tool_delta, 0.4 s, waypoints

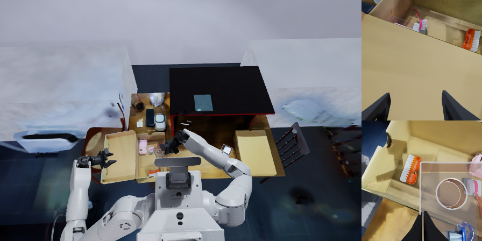R -88 1293 529, -55 79 -28, -44 1 90, 2. L -450 1290 493, 65 65 40, 51 1 -86, 57. Camera 1491, 1 85 53, 100 -1 0

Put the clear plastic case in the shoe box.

R569532553500499498498 L500500500500500500501
